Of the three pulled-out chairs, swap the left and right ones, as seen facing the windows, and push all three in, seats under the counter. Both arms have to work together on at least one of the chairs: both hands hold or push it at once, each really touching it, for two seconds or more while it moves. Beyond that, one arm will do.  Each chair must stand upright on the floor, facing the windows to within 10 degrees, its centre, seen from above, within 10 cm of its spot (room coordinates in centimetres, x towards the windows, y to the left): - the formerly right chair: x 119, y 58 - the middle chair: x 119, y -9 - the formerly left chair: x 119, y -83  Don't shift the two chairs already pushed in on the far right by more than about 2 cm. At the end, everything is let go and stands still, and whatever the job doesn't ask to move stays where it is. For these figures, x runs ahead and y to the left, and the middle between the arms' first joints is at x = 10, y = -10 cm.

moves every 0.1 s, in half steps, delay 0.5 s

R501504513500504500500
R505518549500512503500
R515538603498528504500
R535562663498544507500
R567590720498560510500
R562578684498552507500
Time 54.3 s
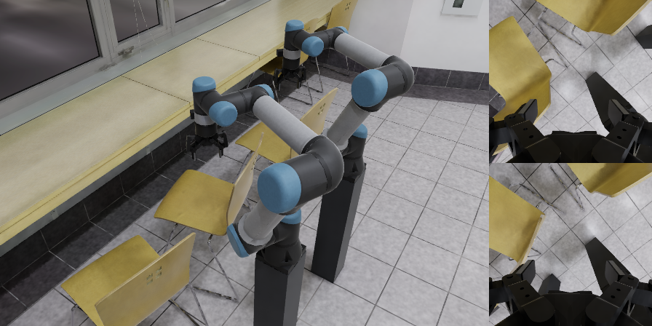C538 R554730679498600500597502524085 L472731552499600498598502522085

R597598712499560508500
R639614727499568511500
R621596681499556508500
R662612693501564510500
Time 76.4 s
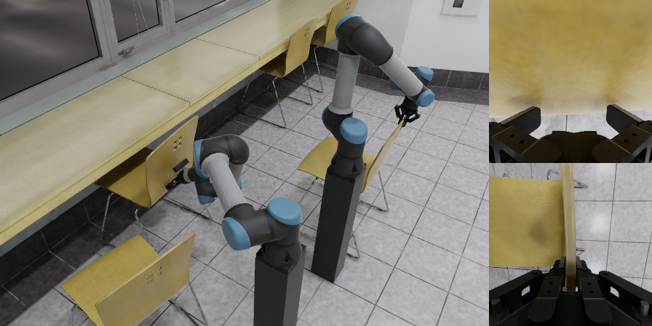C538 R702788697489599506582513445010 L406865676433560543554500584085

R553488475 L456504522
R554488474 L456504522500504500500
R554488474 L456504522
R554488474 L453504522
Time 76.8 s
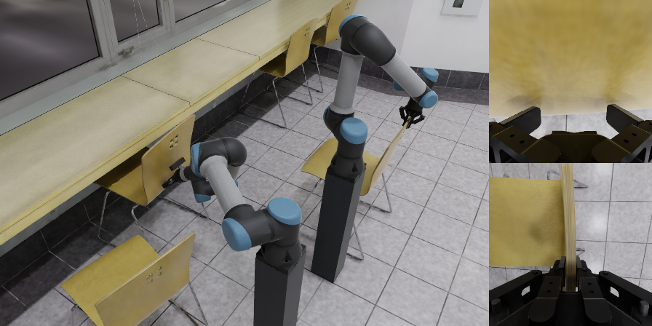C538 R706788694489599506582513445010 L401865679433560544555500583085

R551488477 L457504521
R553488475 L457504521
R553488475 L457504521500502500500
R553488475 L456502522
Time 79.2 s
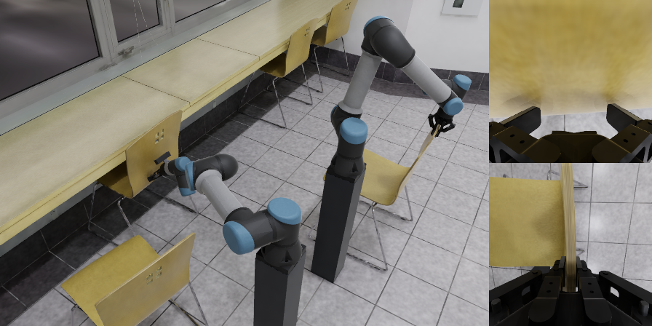C538 R736788676489599506583513446010 L382865692435560547559500581085

R528502489 L534490478
R519502494 L530484482
R513502497 L524478485
R507500499 L519476489
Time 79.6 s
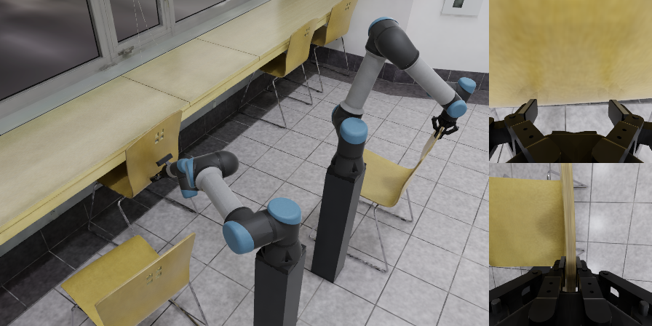C538 R739790673487599507583515446010 L385865688435560547559500581085

R504500499 L518476490
R500500500 L500500500
L500500500
L497504503
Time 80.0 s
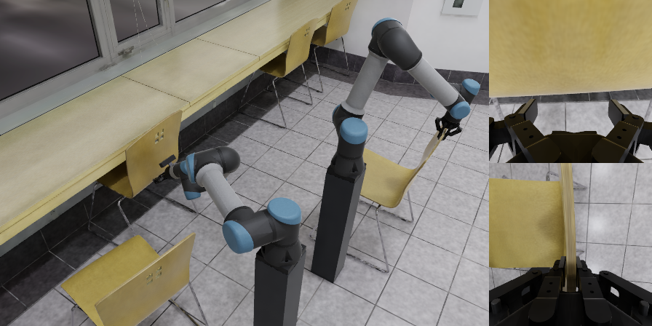C538 R742791672487599508583515446010 L389865685435560547559500581085

L498506501
L500506497
L500508497
L500508497
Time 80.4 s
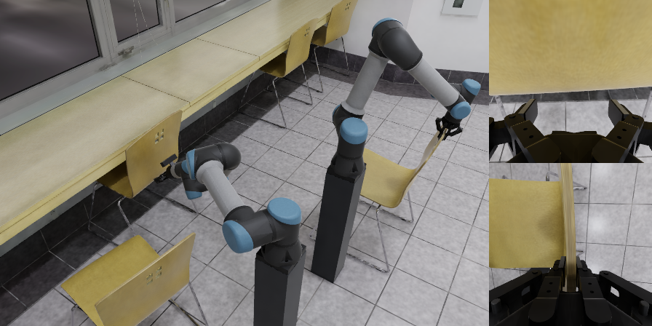C538 R743791672487599508583515446010 L391863684435560547559500581085

L500508497
L500508497
L500508497
L500506497
L500504497
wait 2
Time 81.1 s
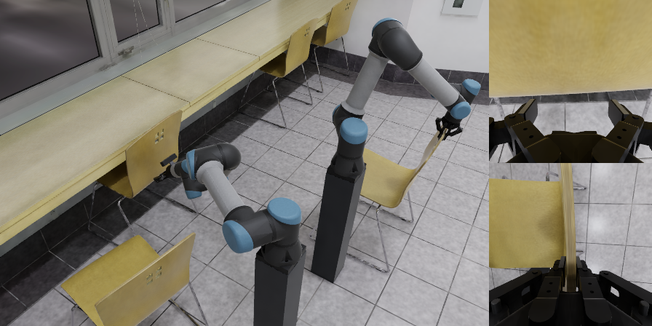C538 R743791672487599508583515446010 L391862685435560547559500581085

hold
hold
R500500500500500500540 L505488496
R500500500500500500540 L509478495
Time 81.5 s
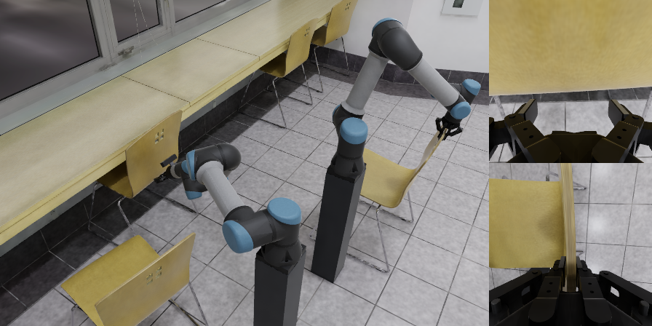C538 R743791672487599508583515446010 L391863684435560547559500581085

R500500500500500500540 L513468491
R500500500500500500540 L516456491
R500498500500500500540 L518450493
R500498500500500500540 L519448494
R500498500500500500539 L519446494
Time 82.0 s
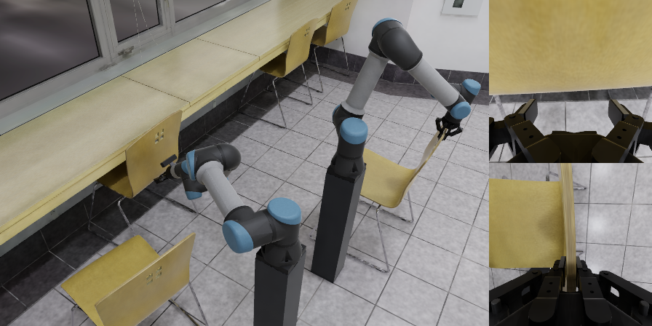C538 R743791672487599508583515446010 L391864684435560547559500581085

R500498500500500500535 L522444494
R500498500500500500530 L522444494
R502486499500500500519 L520450496
R503474497 L517454498
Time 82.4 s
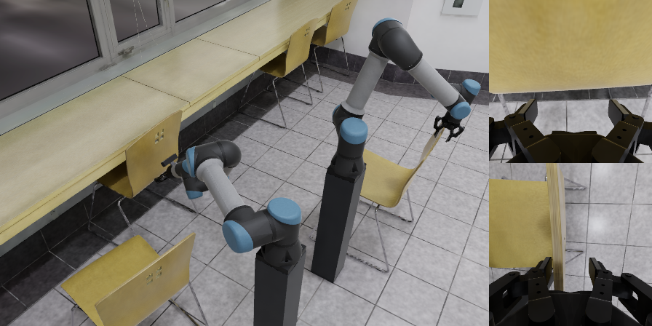C538 R743791672487599508583515446048 L392861682436561547559501581085

R506462498 L516458500
R507454496 L513460499
R507450496 L513462499
R507456496 L511466501
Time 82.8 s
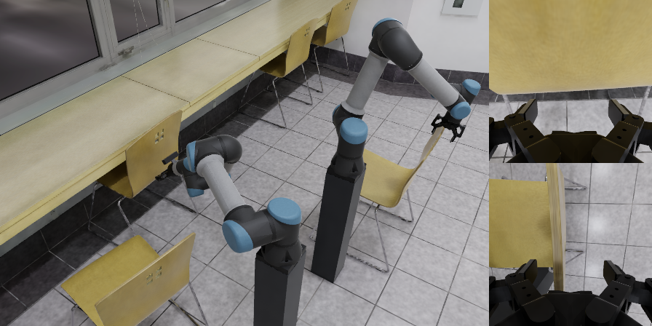C538 R743791672487599508583515446082 L395856681436561547559501581085

R506456495 L511466501
R505458496 L511466501
R505458496 L513466502
R505458496 L513468502
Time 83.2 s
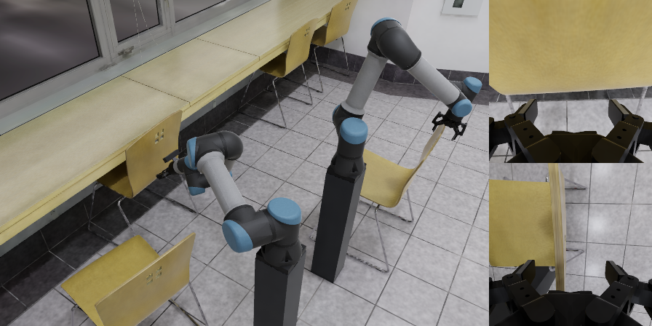C538 R743787671487599508583516446085 L396852679436561547559501581085

R506460498 L513468502
R506464498 L510470502
R506466498 L510472502
R503474497 L508474503
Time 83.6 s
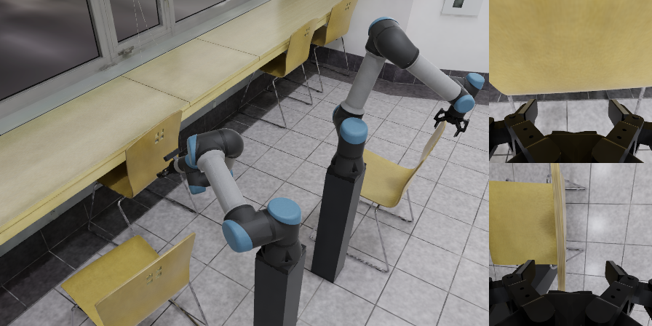C538 R744782671487599508583516446085 L397850679436561547559501581085

R503470497 L510472502
R503464497 L511468501
R503458497 L513464499
R503452497 L514460498
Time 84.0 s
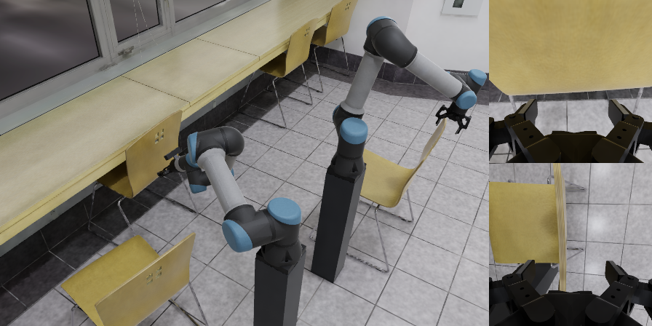C538 R744778671487599508583516446085 L398847678436561547559501581085

R503456497 L513464499
R502468499 L510470502
R502478499 L507476505
R502488499 L505480506
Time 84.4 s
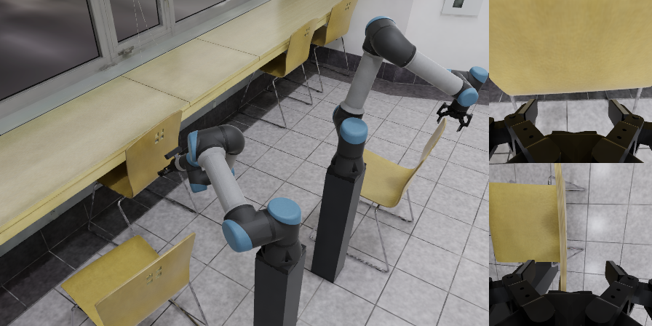C538 R745774670487599508583516446085 L399846677436561547559501581085

R502492499 L504484507
R500496500 L502486506
L502490506
L500494503
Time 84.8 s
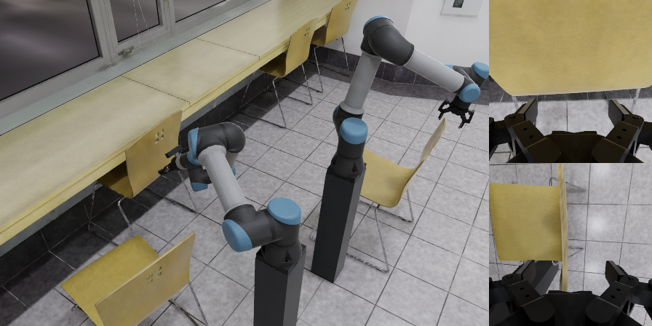C538 R745770670487599508583516446085 L400843677436561547559501581085

L501498502
hold
hold
L499504498
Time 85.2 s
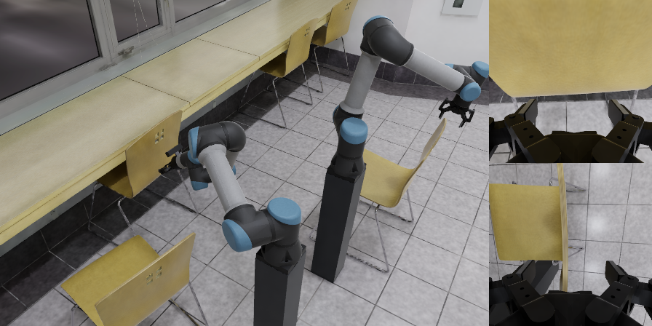C538 R745769670487599508583516446085 L401841677435560547559500581085

L499504498
L499504498
L499504498
L499504498
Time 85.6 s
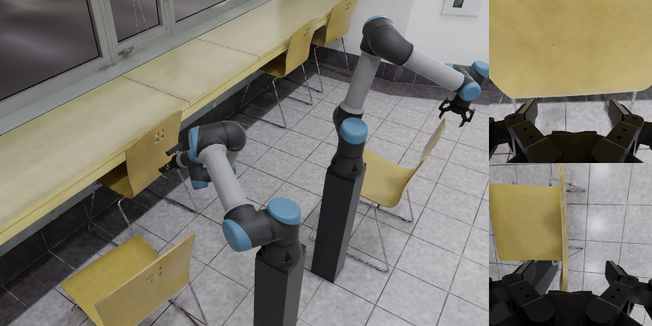C538 R745768670487599508583515446085 L401840678435560547559500581085

L499504498
L495500494496502501500
L483490483486504502500
L467476462469510503500
L449454438449516505500
L434434409432524504500
L426416379418532503500
L425402350408538501500
L431394326404542496500
L441390310404546490500
L456392305409546487500
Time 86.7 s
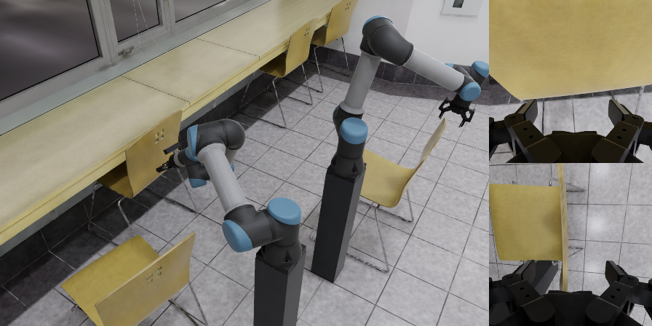C538 R745768670487599508583515446085 L398838674436564543562510578085

L469400312419544483500
L483414334432538482500
L491434370450528485500
L496454413468518491500
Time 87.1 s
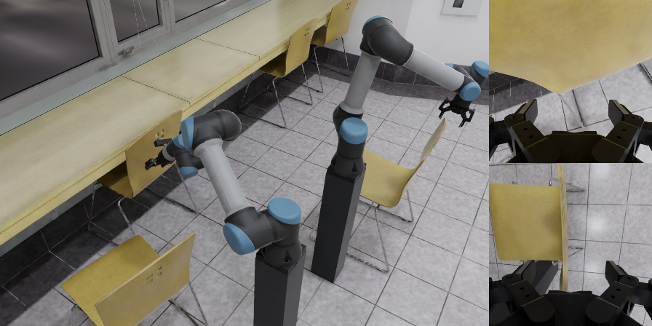C538 R745768670487599508583515446085 L389828658441576526572536560085

L499472448482510494500
L499482472492506497500
L500490484
L501492492
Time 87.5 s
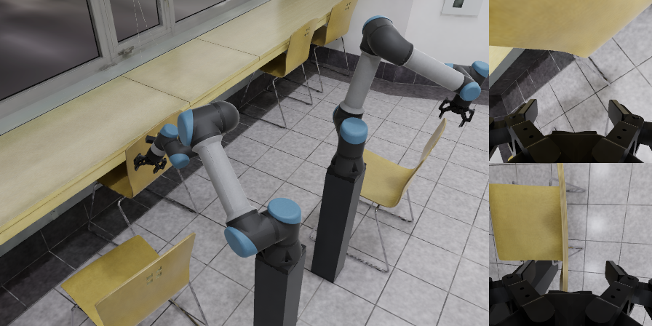C538 R745768670487599508583515446085 L384817637448585507582547531085

L500494494
L502496499
hold
hold
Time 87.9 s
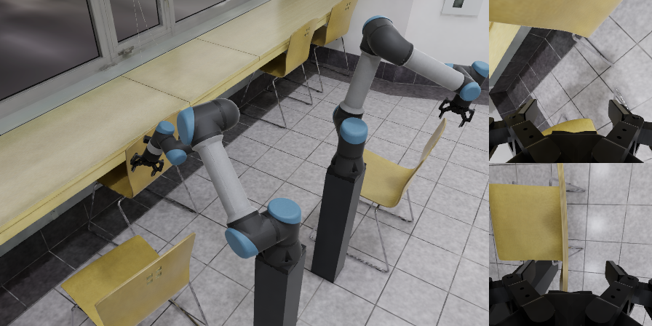C538 R745768670487599508583515446085 L384813629452587501586547521085

hold
hold
L497502500
L492502491497502500500
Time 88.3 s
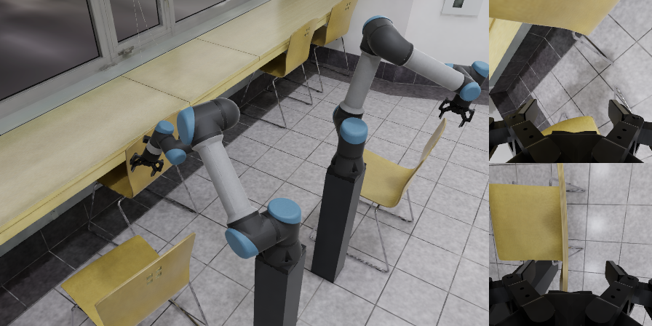C538 R745768670487599508583515446085 L384812628452588501586547520085

L484502479495504497500
L472502461491508492500
L460502442485512489500
L449502423483514486500
L440500404480518483500
L432498385479522479500
L429496366478526474500
L424492349477528470500
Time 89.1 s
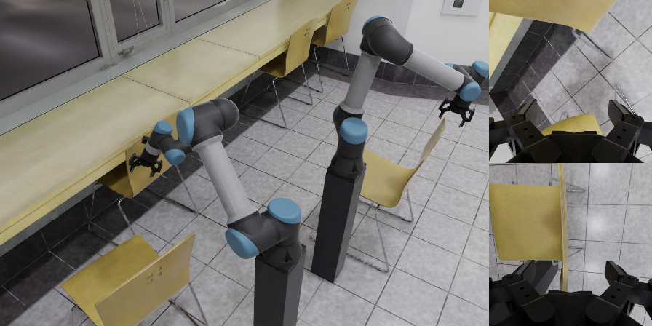C538 R745768670487599508583515446085 L383812625453588500587546518085

L424490330478532466500
L424486315480534465500
L429484299483536462500
L434480287486538459500
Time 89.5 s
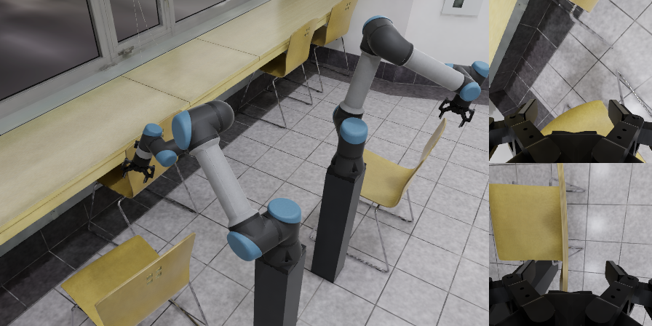C538 R745768670487599508583515446085 L376813614459591496591541509085

L442474275489540457500
L451470264495542454500
L462464255499544453500
L474458250505544454500
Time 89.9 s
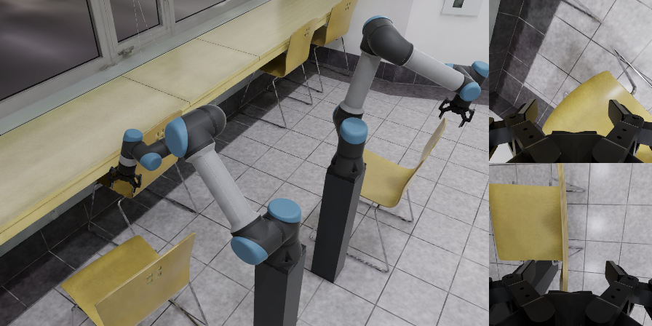C538 R745768670487599508583515446085 L367812595471595491596528493085

L487454247512544455500
L498448245517544456500
L502458305516532467500
L512454307521532469500
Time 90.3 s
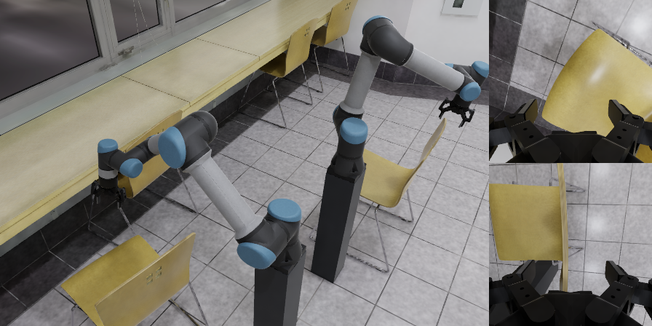C538 R745768670487599508583515446085 L360810569487599489597510477085

L522448306525532471500
L533440291530534471500
L544432279536534471500
L553428277541534475500
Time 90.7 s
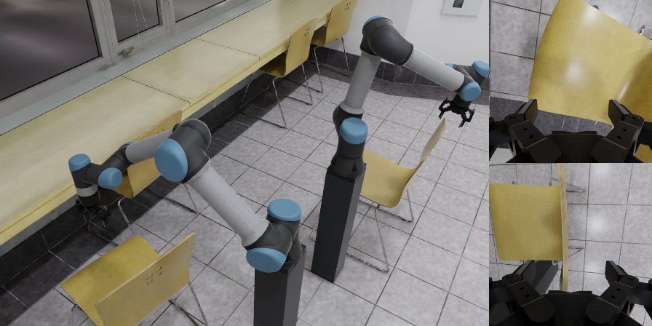C538 R745768670487599508583515446085 L358805539505600493591493459085

L561424280545532479500
L569420289548530485500
L573418301549528489500
L578418313549526492500
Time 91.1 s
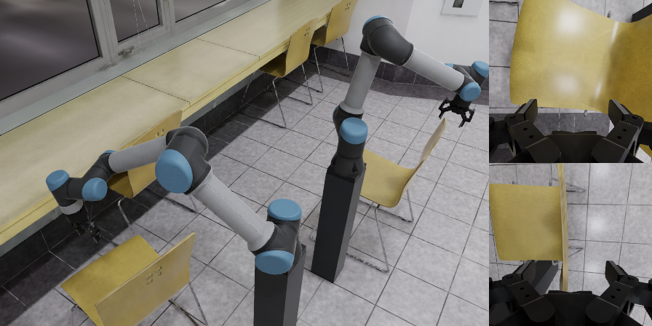C538 R745768670487599508583515446085 L360800515518598501583486447085

L579418325548524498500
L579420338548520501500
L577424354545518503500
L573428368542514506500
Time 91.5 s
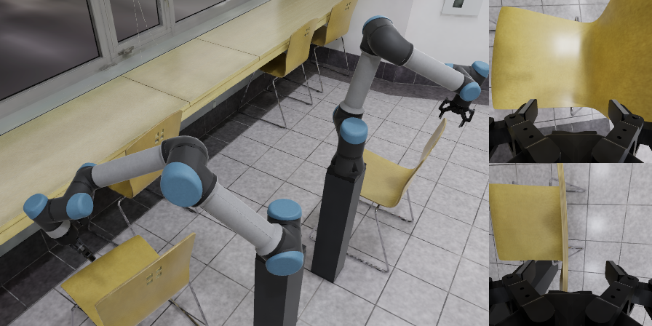C538 R745768670487599508583515446085 L367792489529595515574488434085

L569432382538512507500
L564438397535510510500
L556446412529508509500
L548454427525506510500
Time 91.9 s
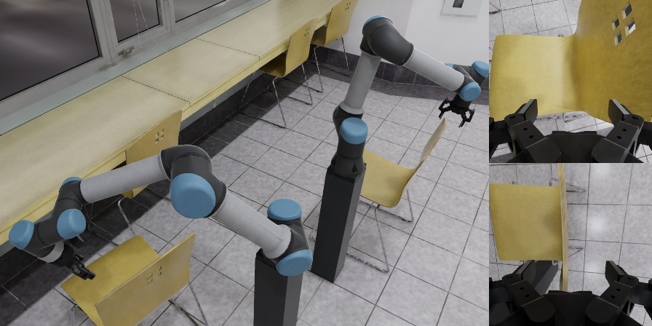C538 R745768670487599508583515446085 L377782467534589531567501425085

L538462443518504508500
L527472461514504507500
L517480474510502505500
L508486485505502503500
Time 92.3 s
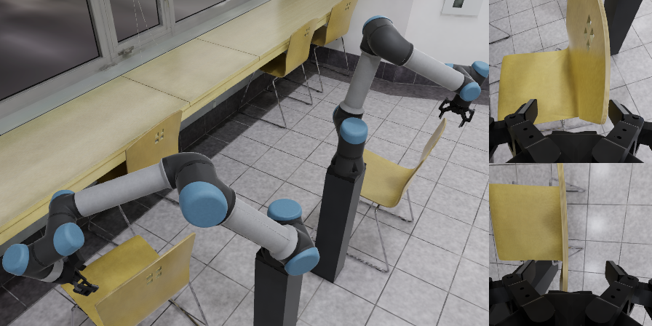C538 R745768670487599508583515446085 L385775453534584543562515423085

L503490492
L500494494
L500496497
L499496498
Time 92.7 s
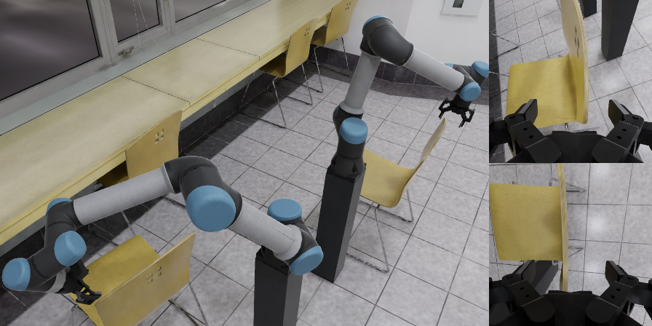C538 R745768670487599508583515446085 L391770446532581550560523424085

hold
hold
hold
hold
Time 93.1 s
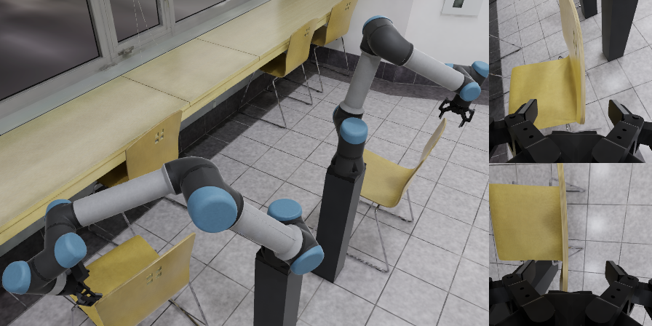C538 R745768670487599508583515446085 L391769444532580551560525424085

hold
hold
R493496501499502498500
R468486506500506494500
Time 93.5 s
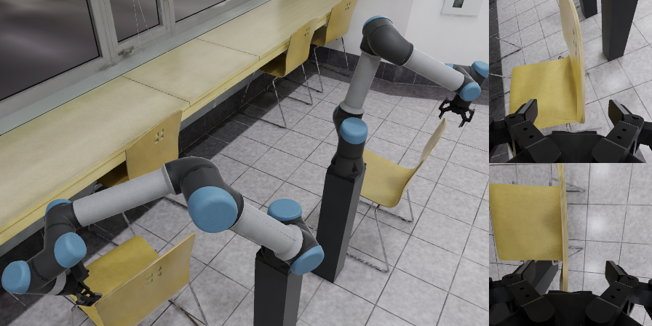C538 R745768670487599508583515446085 L391769444531580551559526424085

R432474514502512490500
R389464522502520485500
R348462529504526480500
R313468532506532476500
R292482535508536472500
R284500534510538472500
R289520532510538472500
R310534528512534474500
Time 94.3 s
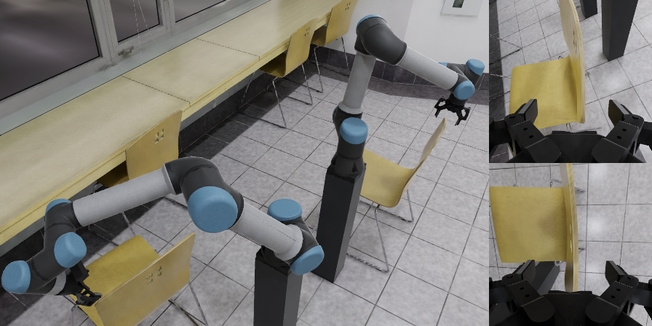C538 R738766671491599509581513442085 L391769444531580551559526424085

R340542523511530480500
R381538516510522484500
R423528512506514489500
R456518507505508493500
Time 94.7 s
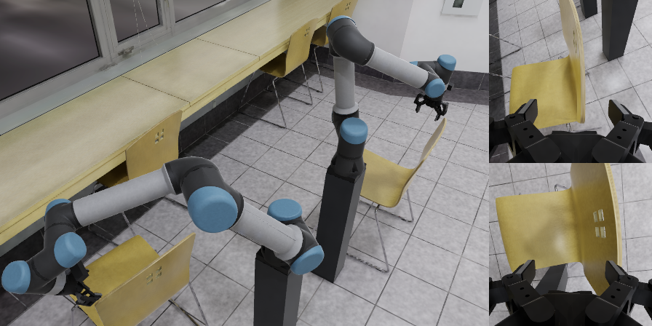C538 R715763675502599512573507432085 L391769444531580551559525424085

R477510504
R489506502
R494502502
R497502500
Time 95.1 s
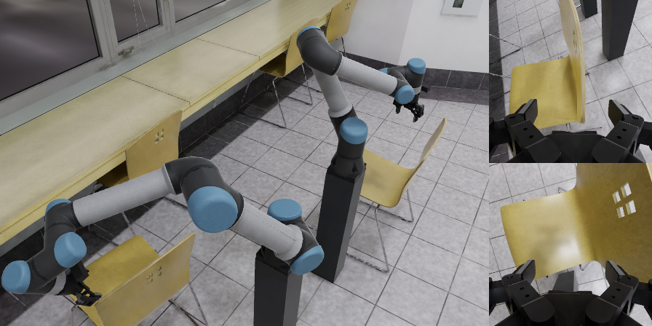C538 R695767678513598515564504423085 L391769444531580551559525424085

hold
hold
hold
hold
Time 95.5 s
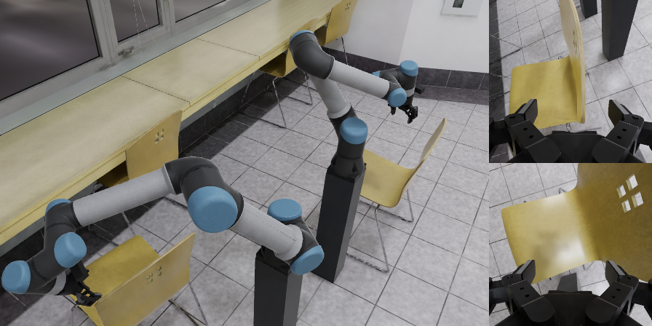C538 R691768679516597516562503422085 L391769444531580551559525424085

R498500504
R490500516501498502500
R478500535504498502500
R458500558505496503500
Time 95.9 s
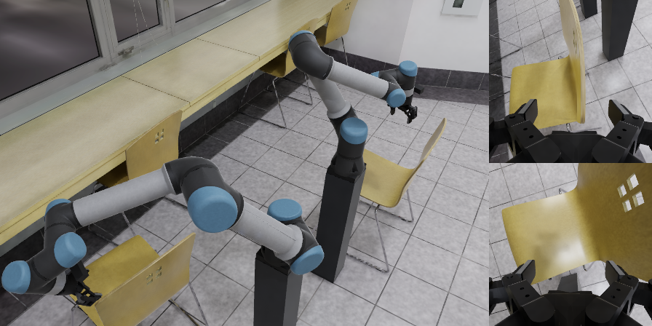C538 R690769679516597517562503422085 L391769444531580551559525424085

R436500582510494505500
R412502603512492508500
R387502620515490511500
R359502630515488514500
R332502636516488518500
R303502634516486521500
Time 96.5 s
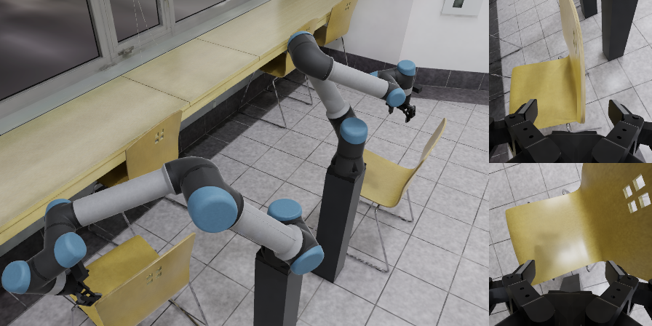C538 R688769682515597518563505422085 L391769444531580551559525424085

R277502625515484524500
R253502609514484528500
R302500577508486522500
R286500559505486524500
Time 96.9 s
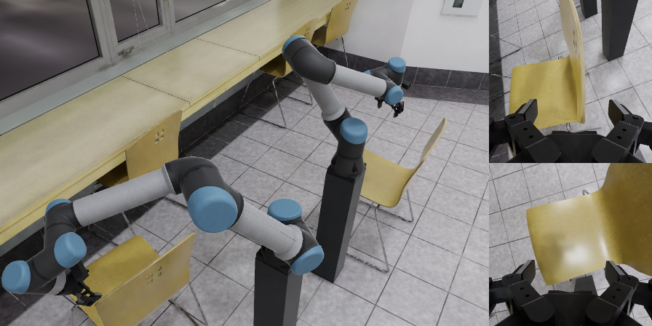C538 R676769696511596524565511425085 L391769444531580551559525424085

R271500538504486526500
R242500520502484530500
R291500509501486526500
R275500489498486528500
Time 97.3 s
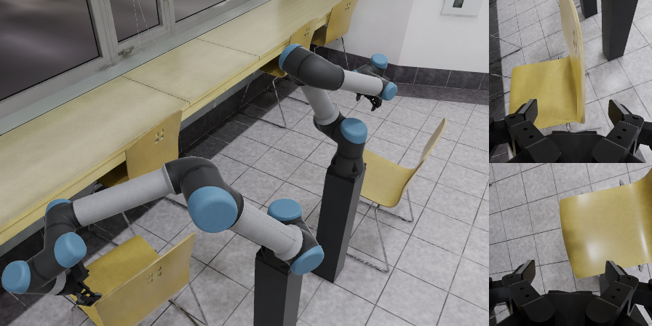C538 R651769711500595531568522430085 L391769444531580551559525424085

R269500465494484529500
R250498441489482530500
R301498445491486523500
R300498425488484523500
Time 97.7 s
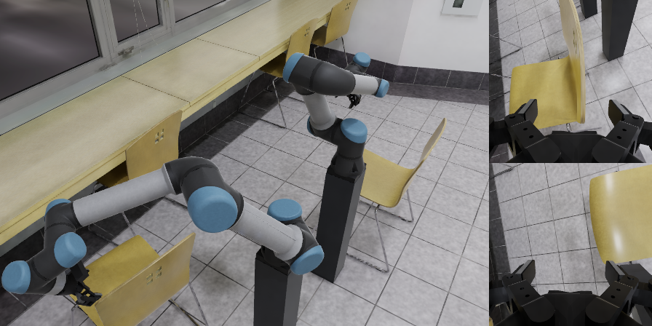C538 R624769717488594532569531435085 L391769444531580551559525424085

R304498405486484523500
R301498384483484526500
R305498367481484524500
R320498357479484521500
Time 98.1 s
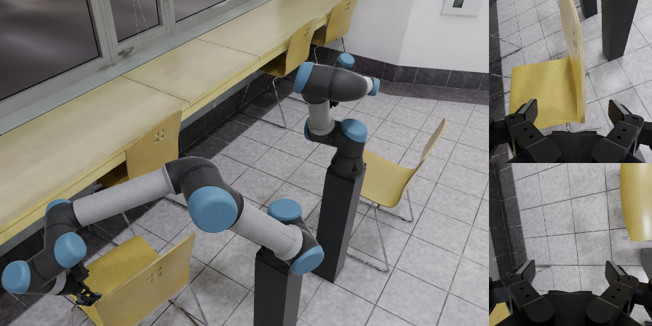C538 R597769715475592530569538439085 L391769444531580551559525424085

R340498356479484518500
R365498363479486516500
R392498376482488513500
R418498396484490509500
